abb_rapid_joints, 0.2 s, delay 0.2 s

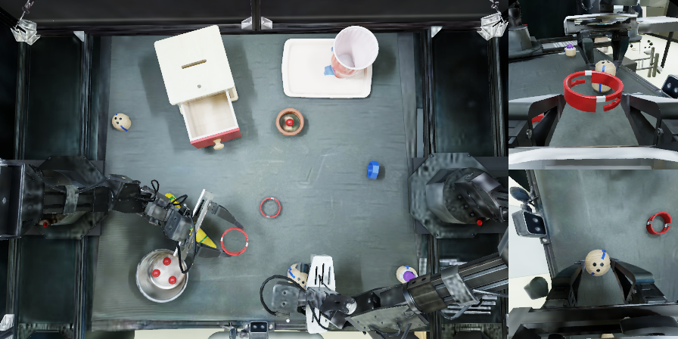R joints 33 10 25 -22 39 55, -191 -94 56, 4 38 -92, 99 -10 0, 47. L joints -1 14 58 25 -67 -7, -95 51 103, -42 -90 -14, -91 42 0, 56. Camera 3 -6 849, 8 1 -100, 0 -100 -1
T_ROB_R: MoveAbsJ [33.0,10.3,24.6,-22.3,38.8,55.3], vmax, fine, tool0;
T_ROB_R: g_MoveTo 47.3;
T_ROB_L: MoveAbsJ [-1.3,14.0,57.7,25.4,-67.0,-7.5], vmax, fine, tool0;
T_ROB_L: g_MoveTo 56.0;

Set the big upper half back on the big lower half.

T_ROB_R: MoveAbsJ [32.7,10.1,25.1,-22.3,38.8,55.6], vmax, fine, tool0;
T_ROB_R: g_MoveTo 3.9;
T_ROB_L: g_MoveTo 16.5;
